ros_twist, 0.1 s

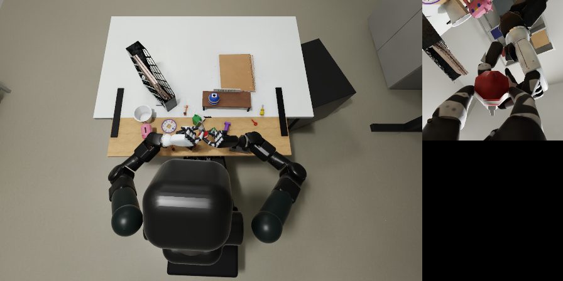R 363 -4 220, 31 95 6, -83 24 50, 42, tips 9 41 211, 15 96 203, -3 55 138, -25 64 135, -47 75 136. L 381 12 244, 54 -84 -9, -68 -50 55, 25, tips 8 53 191, 17 131 185, 25 88 133, 47 96 126, 69 107 120. Camera 31 -35 1120, 32 0 -95, 4 -100 1

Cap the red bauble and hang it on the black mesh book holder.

right_twist: {linear: {x: 0.001, y: 0.008, z: 0.002}, angular: {x: 0.01, y: -0.04, z: -0.02}}
right_gripper: {position: 0.000}
right_thumb: {thumb_x: 0.000, thumb_y: 0.000, thumb_z: 0.000}
right_index: {index_x: 0.000, index_y: 0.000, index_z: 0.000}
right_middle: {middle_x: 0.000, middle_y: 0.000, middle_z: 0.000}
right_ring: {ring_x: 0.000, ring_y: 0.000, ring_z: 0.000}
right_little: {little_x: 0.000, little_y: 0.000, little_z: 0.000}
left_twist: {linear: {x: 0.007, y: 0.007, z: 0.017}, angular: {x: -0.05, y: -0.07, z: 0.05}}
left_gripper: {position: 0.000}
left_thumb: {thumb_x: 0.000, thumb_y: 0.000, thumb_z: 0.000}
left_index: {index_x: 0.000, index_y: 0.000, index_z: 0.000}
left_middle: {middle_x: 0.000, middle_y: 0.000, middle_z: 0.000}
left_ring: {ring_x: 0.000, ring_y: 0.000, ring_z: 0.000}
left_little: {little_x: 0.000, little_y: 0.000, little_z: 0.000}
